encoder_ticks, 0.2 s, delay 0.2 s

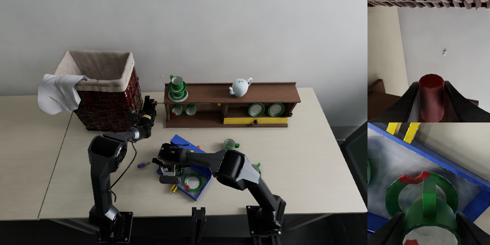R joints 63 127 -91 -10 57 -104, 233 68 50, 17 -1 -98, 17 99 2, 51. L joints -21 119 -62 -23 -34 -77, 527 162 150, 95 -9 -31, 31 -2 95, 23. Camera -158 4 998, 55 0 -83, -3 -100 -3
2762,3495,1016,1938,2692,867,51,1814,3397,1342,1786,1660,1175,23

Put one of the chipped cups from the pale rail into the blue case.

2761,3499,1030,1935,2682,878,41,1825,3393,1349,1774,1655,1186,12
